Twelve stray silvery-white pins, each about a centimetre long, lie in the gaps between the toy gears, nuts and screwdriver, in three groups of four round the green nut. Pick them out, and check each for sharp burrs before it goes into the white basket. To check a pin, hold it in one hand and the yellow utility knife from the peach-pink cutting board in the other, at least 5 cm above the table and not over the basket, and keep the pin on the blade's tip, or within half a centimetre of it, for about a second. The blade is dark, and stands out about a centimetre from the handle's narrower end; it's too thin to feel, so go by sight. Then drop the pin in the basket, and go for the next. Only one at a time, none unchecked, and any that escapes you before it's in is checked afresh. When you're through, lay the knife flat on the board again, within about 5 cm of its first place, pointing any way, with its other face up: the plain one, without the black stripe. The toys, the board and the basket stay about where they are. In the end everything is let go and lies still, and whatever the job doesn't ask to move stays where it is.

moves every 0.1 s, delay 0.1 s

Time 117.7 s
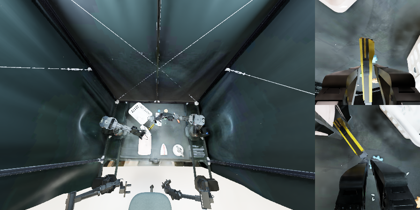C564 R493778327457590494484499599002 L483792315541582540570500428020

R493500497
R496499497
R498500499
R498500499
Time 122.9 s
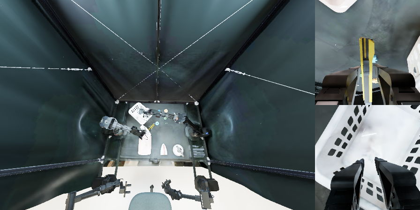C564 R458789351447584509516500599016 L483792315541582540570500428020

R546466512499508496500
R545477511499507496500
R546484509499507496500
R546489508500507496500
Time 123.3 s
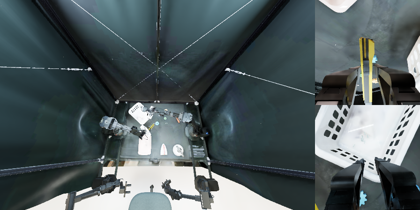C564 R473780353453587511524501597016 L483792315541582540570500428020

R546492509500507497500
R534494507500505498500
R532499507500505498500
R536507506499506497500
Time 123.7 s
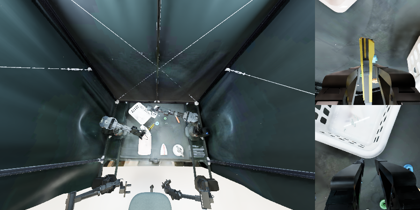C564 R486780355457589513531501595016 L483792315541582540570500428020

R539510506499506496500
R537516507499506496500
R534523507500507496500
R533526506500507496500
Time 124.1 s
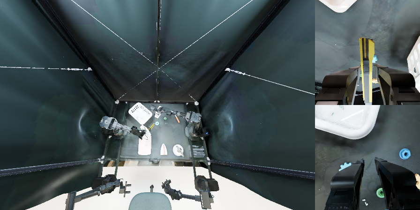C564 R497786357463592514538501593016 L483792315541582540570500428020

R523518504500504497500
R522520505500504497500
R523525506499505497500
R525527506499506497500
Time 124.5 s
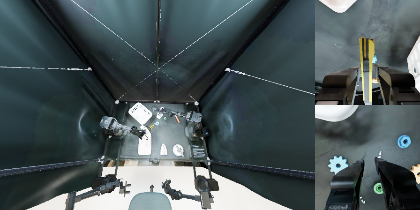C564 R504795358467593515543500590016 L483792315541582540570500428020

R521523505499505497500
R514522506500504498500
R509522506501503499500
R507522505
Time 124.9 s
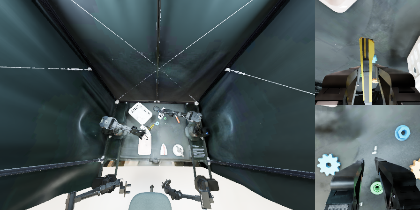C564 R508801359469594517548500588016 L483792315541582540570500428020

R507520505501501499500
R507517505501501500500
R508516504
R508514503500502499500
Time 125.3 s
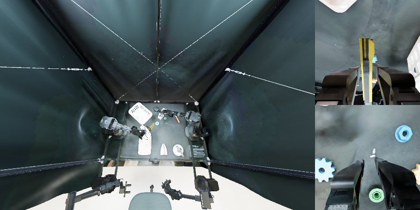C564 R508806361468593518548500587016 L483792315541582540570500428020

R507514504
R507513503
R508512503
R508509502
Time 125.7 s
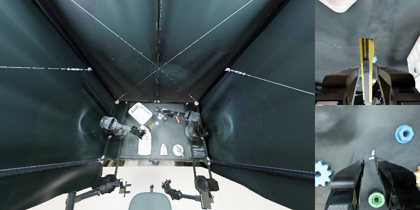C564 R508809362467593519550500587016 L483792315541582540570500428020

R507506501
R507505501
R507505501
R507506500
R507505501
R507505500
R508506501
R508506500
R507505501
R507505501
R507505501
R507505501
R508505501
R507505501
R506511504501501500500
R505517507502501502500
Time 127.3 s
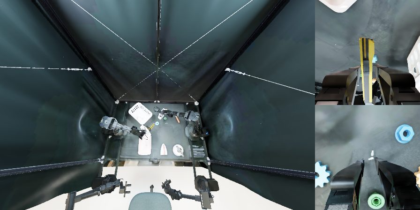C564 R508810362467592519550500587016 L483792315541582540570500428020

R504519508503501502500
R504518508503501502500
R505516505
R507515503
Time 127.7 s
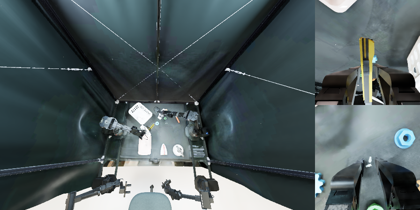C564 R507814364463590523550499586016 L483792315541582540570500428020

R508512502
R508510501
R509509501500501498495
R510510499499501498495
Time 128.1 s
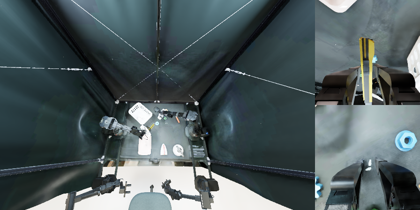C564 R506816365462589523551499586016 L483792315541582540570500428020

R510509499499500497495
R510509499499500497495
R511510499499500497495
R511509501499500497495
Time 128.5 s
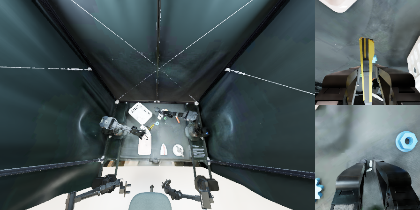C564 R506816365461589524551500586006 L483792315541582540570500428020

R511509501499500497500
R511509500500500496500
R511509501500500497500
R512509500499500497500
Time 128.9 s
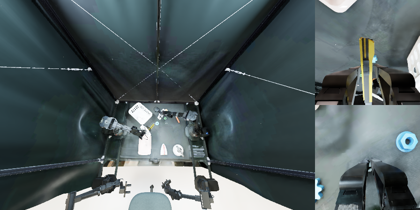C564 R506816365461589524551500586002 L483792315541582540570500428020

R511503500499500497500
R511496501499500497500
R518481496499500496500
R523466492
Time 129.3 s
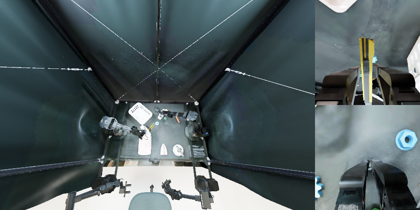C564 R507815364463590523551500586002 L483792315541582540570500428020

R517471495
R510485498
R507497499
R507499500
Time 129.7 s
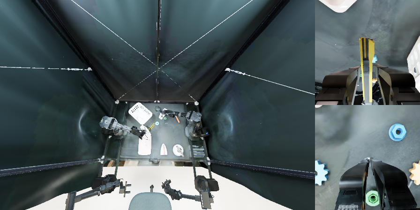C564 R511808363464590523552499586002 L483792315541582540570500428020

R506498501
R506498500
R507499500
R506499501
R505498500
R505498500
R506499500
R506499501
R505498500
R505498501
R505498500
R502484489501491500500
R499470479501483500500
R496461470500479500500
R493459465500478501500
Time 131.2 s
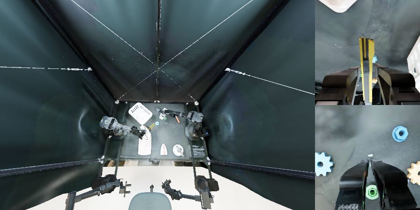C564 R511802359462590519540498592002 L483792315541582540570500428020

R490458465500478501500
R490458465500478501500
R489463461499478501500
R488467459499478501500
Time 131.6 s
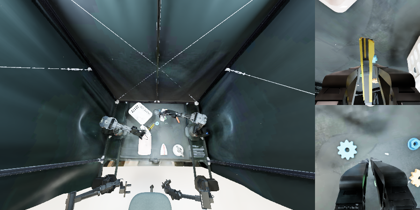C564 R507789347458591507514499599002 L483792315541582540570500428020

R487473459500479501500
R487476461500481501500
R491482472500486501500
R487488481500492501500
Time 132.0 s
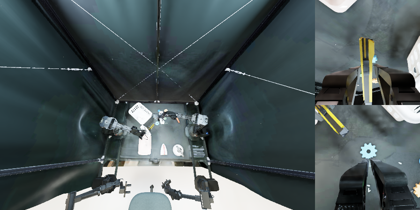C564 R503781334457590496490499599002 L483792315541582540570500428020

R484491487500496501500
R483497489500497500500
R490501492
R491502495
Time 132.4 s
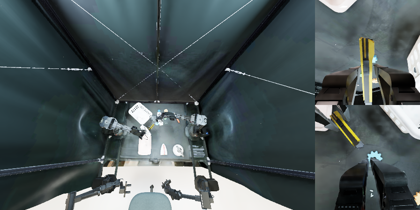C564 R497778329456590494484499599002 L483792315541582540570500428020

R491502497
R492502496
R492502496
R492501495
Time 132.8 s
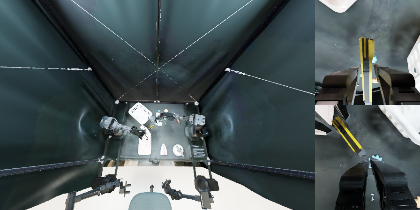C564 R494778328456590494484499599002 L483792315541582540570500428020

R492501496
R493502496
R495501497
R498500498
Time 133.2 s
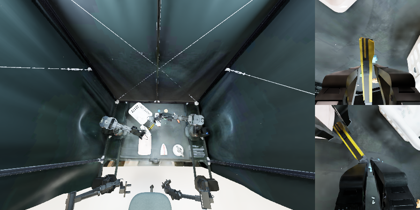C564 R491779327456590494484499599002 L483792315541582540570500428020

R500501499
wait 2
R500501498
hold
R500500498
R500499496
R500499498
R500500498
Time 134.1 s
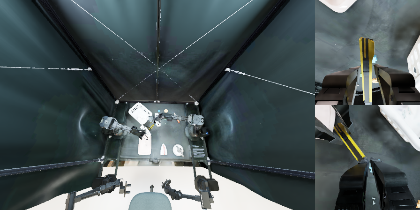C564 R491779326457590494484499599002 L483792315541582540570500428020

hold
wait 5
R490496510500503502500
R480492522500508504500
R482492522500507504500
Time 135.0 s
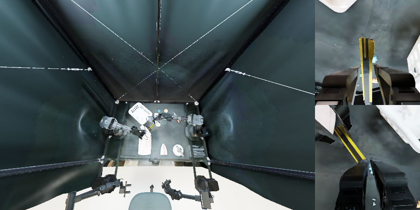C564 R489778327456589494486499599002 L483792315541582540570500428020

R479498524500507504500
R473502527500509504500
R472503526501509504500
R471504528501509504500
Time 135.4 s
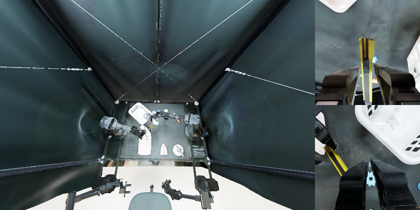C564 R480778334452588498495499600002 L483792315541582540570500428020

R470503529501508505500
R472504529501508505500
R472506531500509505500
R470507531501508504500
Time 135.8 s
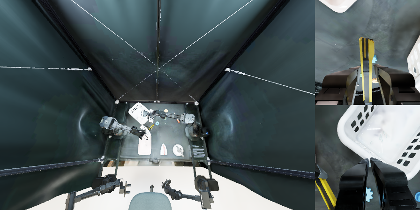C564 R470780341448585503504499600002 L483792315541582540570500428020

R474506529501507504500
R477512527501506503500
R477516527501504503500
R480517525501503502500
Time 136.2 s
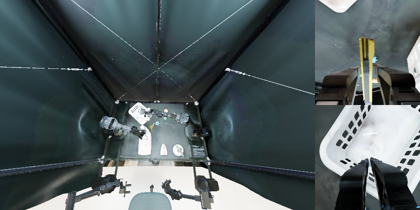C564 R460786349446584507511499599002 L483792315541582540570500428020

R488506517501502502515
R496498510500502502515
R499493506500501502510
R500494506
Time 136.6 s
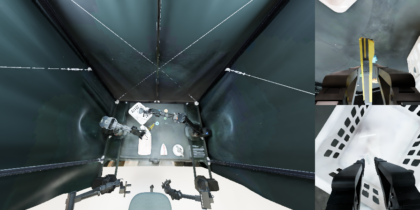C564 R456790353445583508513499599015 L483792315541582540570500428020

R500494506
R500493507
R500492508
R511480509502493500500
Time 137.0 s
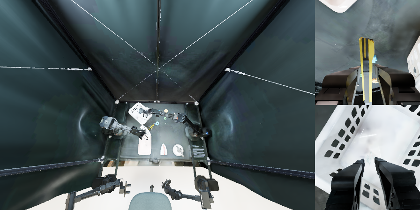C564 R456790353445583508513500599016 L483792315541582540570500428020

R521468511503485498500
R530461514503481497500
R535456517503481498500
R539466515502481499500
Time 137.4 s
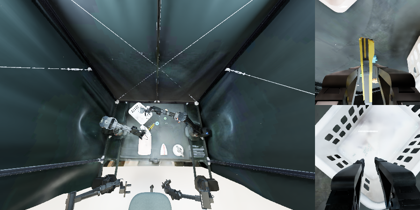C564 R463785355449586500494497600016 L483792315541582540570500428020

R542477513502481498500
R531484509501488499500
R532487509501488499500
R537488509502484498500
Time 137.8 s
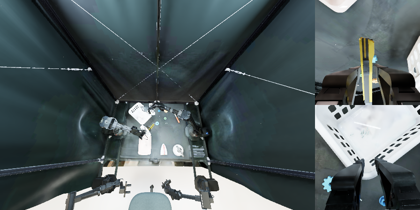C564 R474781359453588491473495596016 L483792315541582540570500428020

R531489507501487498500
R533493511501488498500
R537496510502484498500
R528495506502488499500
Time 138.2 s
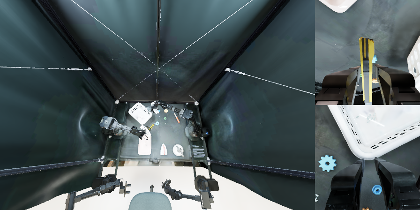C564 R485781361459590485454494589016 L483792315541582540570500428020

R527503507501488498500
R529512506502484497500
R523509504501487498500
R523513506501488498500
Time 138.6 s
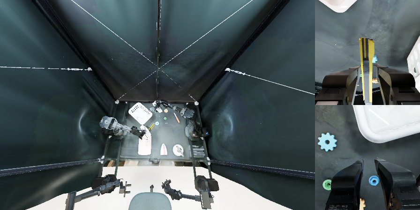C564 R493785363466592480439494579016 L483792315541582540570500428020

R526520506501485497500
R522517505501488497500
R525523506501487496500
R528529506501484496500
